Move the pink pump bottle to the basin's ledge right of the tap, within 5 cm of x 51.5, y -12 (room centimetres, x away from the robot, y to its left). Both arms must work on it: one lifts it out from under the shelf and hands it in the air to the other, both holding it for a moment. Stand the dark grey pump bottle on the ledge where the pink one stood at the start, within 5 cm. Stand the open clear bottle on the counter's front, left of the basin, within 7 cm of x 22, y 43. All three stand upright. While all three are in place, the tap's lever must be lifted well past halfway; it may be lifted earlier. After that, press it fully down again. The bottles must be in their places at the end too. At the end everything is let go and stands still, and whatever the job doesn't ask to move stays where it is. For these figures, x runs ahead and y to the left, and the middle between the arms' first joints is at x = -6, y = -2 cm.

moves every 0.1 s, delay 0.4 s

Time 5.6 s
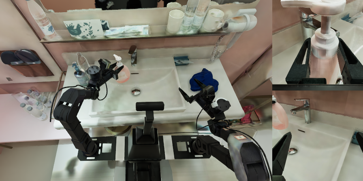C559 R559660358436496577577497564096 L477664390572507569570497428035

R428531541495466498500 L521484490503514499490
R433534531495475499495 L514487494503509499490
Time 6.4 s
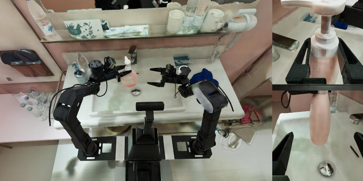C559 R512672377401500511511500599091 L489660381591509540540497409035

L500488499504501498490
L500489499504501498490
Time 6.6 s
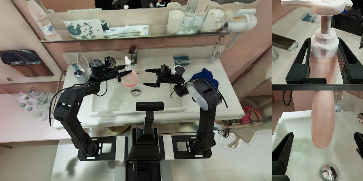C559 R510674378400500509509500600091 L489660381591510540540497408035

L500493499
L499496500
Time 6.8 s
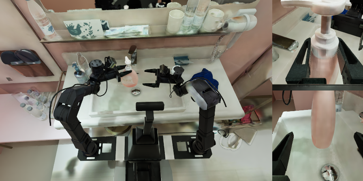C559 R509674377400500509509500600091 L490660381591510540540497409035

hold
hold
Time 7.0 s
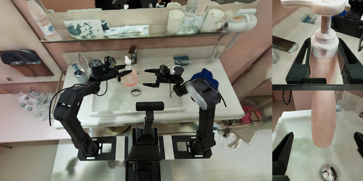C559 R509674377400500509509500600091 L490658381592508539539499408034

hold
R489500503
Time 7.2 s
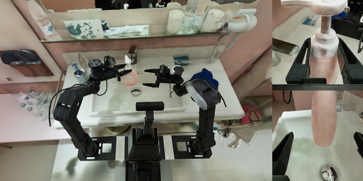C559 R509674377400500509509500600091 L490658381592507539539500408034

R479499506499499500500
R467500506
R461501507
R459503504
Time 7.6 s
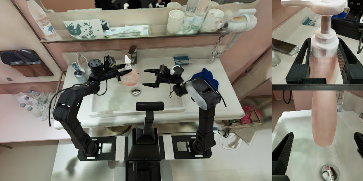C559 R508674378400500510510500600091 L490657381592507539539500408034

R460504503
R470505502
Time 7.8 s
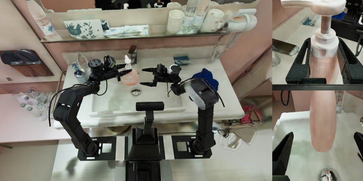C559 R503673379400500509509500600091 L490657381592507539539500408034

R479504501
R490503501500499500460
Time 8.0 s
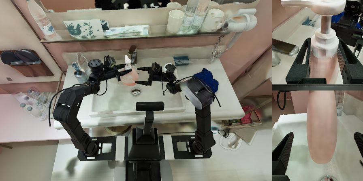C559 R495673380400500509509500600091 L490657381592507539539500408034

R496502500500499500460
R499501500500500500460
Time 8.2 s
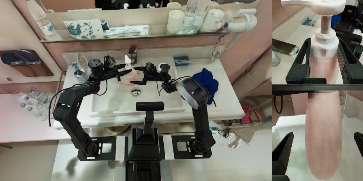C559 R488673380400500508508500600091 L490657381592507539539500408034

R500500500500500500460
R500500500500500500460
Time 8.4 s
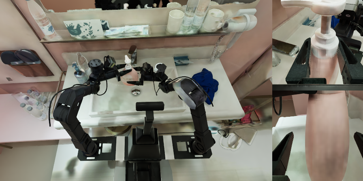C559 R486673381400500508508500600078 L490657381592507539539500408034

R500500500500500500460
R500500500500500500460
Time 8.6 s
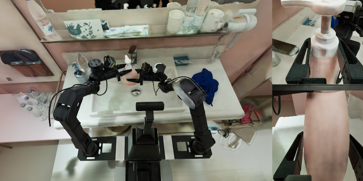C559 R486674381400500508508501600057 L490657381592507539539500408034

hold
hold
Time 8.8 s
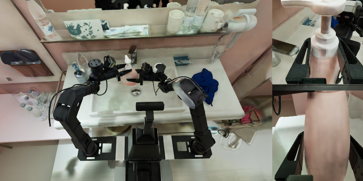C559 R486674381400500508508501600056 L490657381592507539539500408034

hold
hold
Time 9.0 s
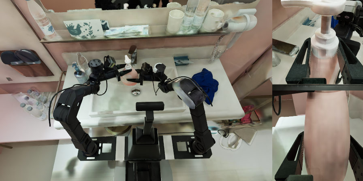C559 R486674381400500508508501600056 L490657381592507539539500408034

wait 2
L500500500500500501532
L500500500500500501532
L500502500499500500527
R500491499502500502490 L501510500497500501508
R501487499503500502490 L500510500497499502500
R501489499503500502490 L500508501497499501500
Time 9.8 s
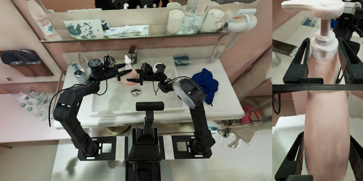C559 R486677381400503508508504600056 L490655381592505539539502408058

R501492499 L500505500
R500496500 L489503496499498499506
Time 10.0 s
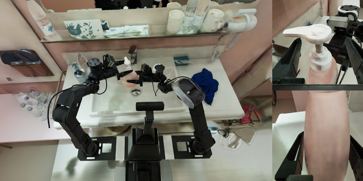C559 R485678381400503508508504600056 L490654380592504539539503408065

L477501492500497498506
R514501503 L457502488501490498513
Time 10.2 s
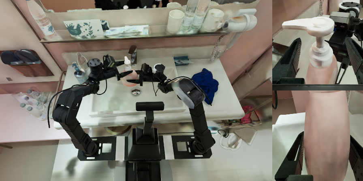C559 R486676381400502508508502600056 L489655380592506539539501408065

R527504506 L444500485503484498510
R548505512 L441507491500474502511
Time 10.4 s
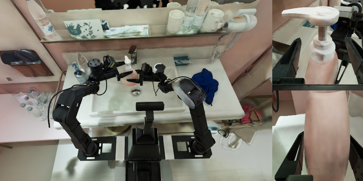C559 R486675381400501508508501600056 L489657380592506540540500408067

R560504516 L443513499497467505507
R565504523499506500490 L448516500495467505508
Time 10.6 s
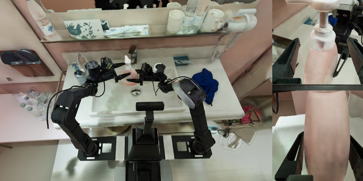C559 R486675380400501506506501600056 L482658378590505544544500410074

R565504528500509500490 L451517501494467505505
R559506538500515499490 L452518503492467505507
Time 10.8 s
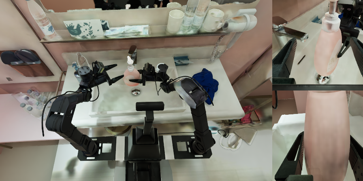C559 R494676382400501505505501600056 L469658376580505559560500420082

R554508546499521499490 L452518503492467504505
R546508553499526500490 L447522503492468502507
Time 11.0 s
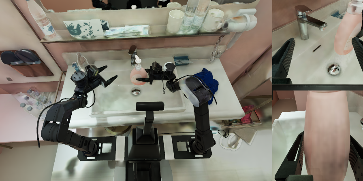C559 R505676386400500507507501600056 L459661377563510577577501436087

R540509557499528500490 L444526502491469501505
R528510557499526500490 L441532502492472501500
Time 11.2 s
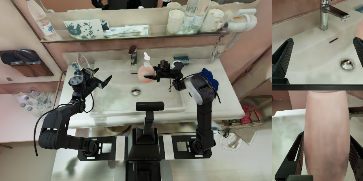C559 R517677392401501516516501599056 L449665377542516589590501457091

R519512555498523500490 L442534502493477500500
R498511544499513500490 L448535502493482499500
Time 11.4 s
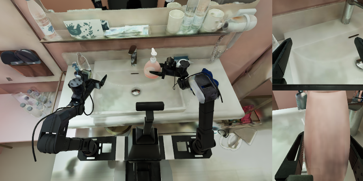C559 R526677403406501533533501594056 L439669378521522595598501479095

R482511535499505499490 L455529502495486500500
R474515524 L470518501497491500500
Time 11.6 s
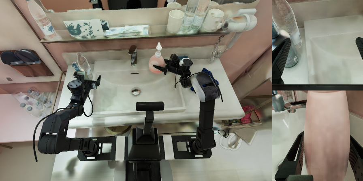C559 R532678415414500552552501586056 L427674378501526596600501499097

R476518518 L481512500498494499500
R487523511 L492504500
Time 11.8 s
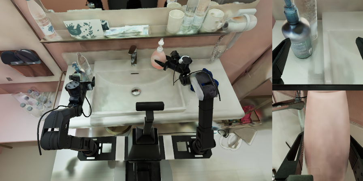C559 R534679425422500562562501578056 L417681378489532594599500512097

R495524505 L497501500
R499517502
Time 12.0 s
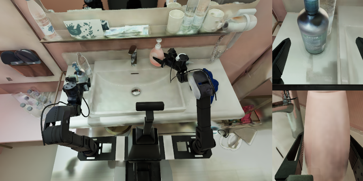C559 R528679429422501562562501578056 L410686378482534592598501519097

R500508501
R501506501499501500533
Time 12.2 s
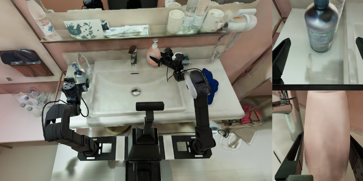C559 R525683431421501562562501579056 L408687378480534592598501521097

R501506501499501500533
R501508501498500499528
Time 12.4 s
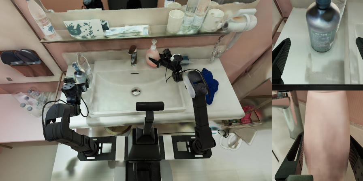C559 R525685431421501561561501579056 L408687378480534592598501521097

R500516501496500499508
R500514501497500499500
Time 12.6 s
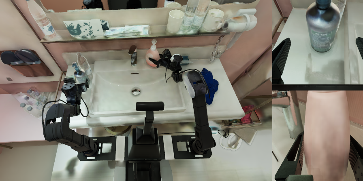C559 R525685432421500562562500579061 L408687378480534592598501521097

R500512501
R500508500
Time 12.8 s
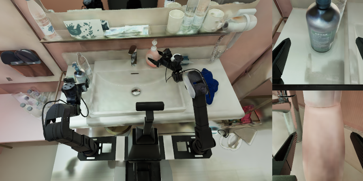C559 R525682431422498562562499578087 L408687378480534592598500521097

R500504500
hold
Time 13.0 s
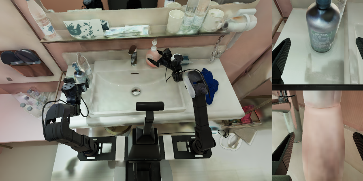C559 R525683432422499562562499578088 L408687378480534592598500521097

hold
hold
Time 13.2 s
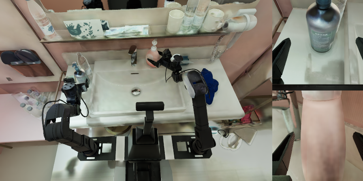C559 R525685432422500562562500578088 L408687378480534592598500521097

hold
R510497491 L498506510
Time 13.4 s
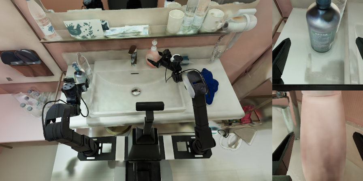C559 R525685432422500562562500578088 L408687378480534592598500521097

R521495483 L497511520
R533489474 L495517531
R540480469 L495516537500501500500
R538479471 L495513536
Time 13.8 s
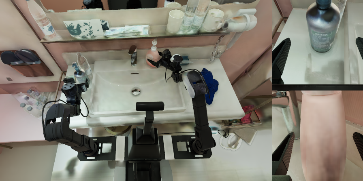C559 R525686431421501561561501579088 L408687379480534592598500521097

R533480475 L495509532
R521485483 L495504527
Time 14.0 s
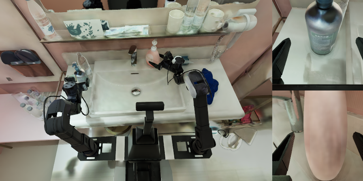C559 R531687426421502561561502579088 L406691385480535592598500521097

R513489490 L496502523
R506493495 L498500513501500501460
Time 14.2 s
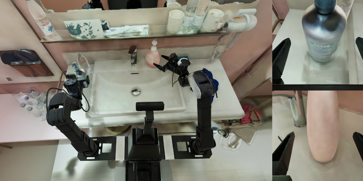C559 R538685421421502561561501579088 L405694392480535592598500521097

R502495498 L500500505500500501460
R501496499 L501499501500501500460
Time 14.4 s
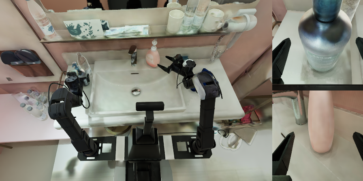C559 R543683417421502562562500579088 L404695397480535592598500521097

R501497499 L501499500500500500460
R501497500 L500499501500500500460
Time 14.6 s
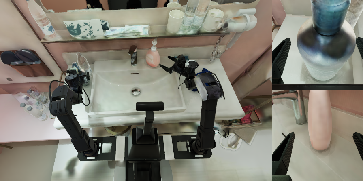C559 R544682416421501562562500579088 L403695400480534592598500521084

R501497500 L501499501500501500460
R501498500 L500491501
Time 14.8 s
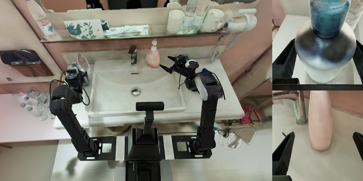C559 R544682416421501562562500579088 L403695400481534592598500521073

R500498500 L500483500
L500482500
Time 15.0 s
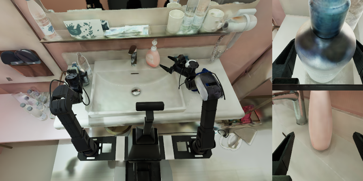C559 R544682416421501562562500579088 L403695400481534592598500521073

L500478501
L500479503505500501490
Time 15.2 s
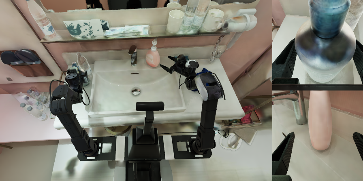C559 R544681416421501562562500579088 L403695400481535592598500521073

L499480504506500501490
L499482504506500501490
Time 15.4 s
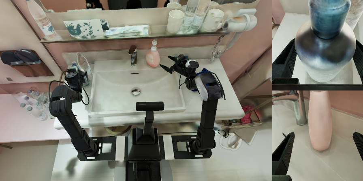C559 R544681416421501562562500579088 L404695399481539590598500520073

L499482504506500501490
L500482504506500501490
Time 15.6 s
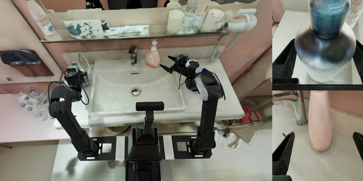C559 R544681416421501562562500579088 L404694399481540590598500520073

L500482504506500501490
L499485503505500501490
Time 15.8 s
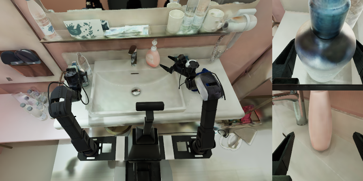C559 R544681416421501562562500579088 L404694399481540590598500520073

L500491502503500501490
L500497501
hold
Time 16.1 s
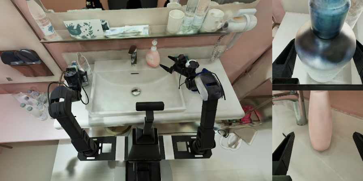C559 R544681416421501562562500579088 L404692400481538591598500520073

hold
hold
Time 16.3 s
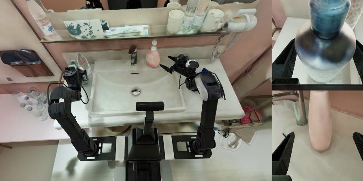C559 R544681416421501562562500579088 L403690400481536591598500520073

hold
L501488497
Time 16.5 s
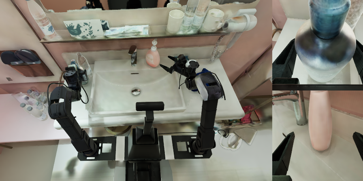C559 R544681416421501562562500579088 L403690400481535592598500520073

L502477495
L516462491501504500490
L529455490501508500490
L549469492501514499490
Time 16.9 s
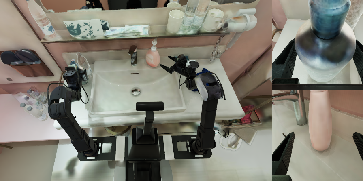C559 R544681416421501562562500579088 L404690400481536591598500520073

L559484496501518500490
L566501502499521500490
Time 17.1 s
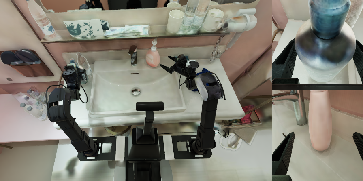C559 R544681416421501562562500579088 L405683398481536591598500520073

L565506507499521500490
L563505515500522501490
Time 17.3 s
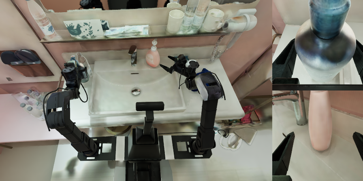C559 R544681416421501562562500579088 L413675397489534593599500512073

L562504520501523501490
L560503524501523500490
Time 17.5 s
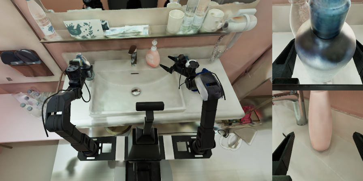C559 R544681416421501562562500579088 L426674397502534594600500498073

L558504526502522500490
L551505528501518500490
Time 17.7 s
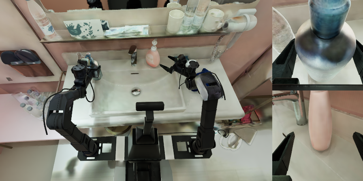C559 R544681416421501562562500579088 L438675400516534593598501482073

L544506529500514500490
L534505531500508501490
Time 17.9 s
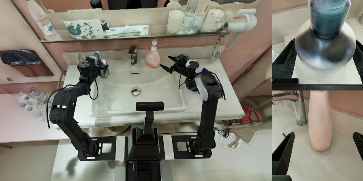C559 R544681416421501562562500579088 L450675405531533589594502466073

L527503531500503500490
L520507525
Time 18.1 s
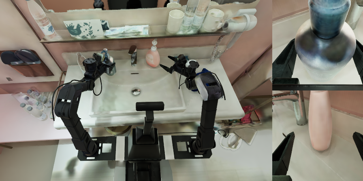C559 R544681416421501562562500579088 L460675411543531585589502454073

L516512520
L508516510
